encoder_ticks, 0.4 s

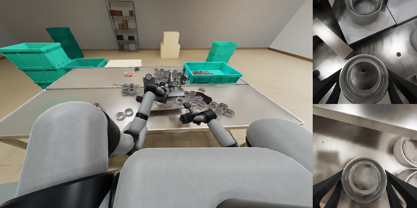R joints 14 33 -7 -131 25 66 1, 475 -170 31, 55 20 -81, 34 -94 0, 69. L joints -9 -2 -19 -109 18 82 15, 579 18 131, 53 -20 -82, -34 -94 1, 69. Torso joints 670. Base. Camera 65 60 604, 70 -1 -71, -1 -100 0
2213,2428,1967,552,2329,2800,2065,69,1949,2026,1829,809,2256,2979,2218,69,670,0,0,2048

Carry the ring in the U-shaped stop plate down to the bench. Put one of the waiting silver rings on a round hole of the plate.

2215,2428,1961,561,2322,2779,2061,83,1970,2007,1825,812,2145,2974,2143,56,670,0,0,2048
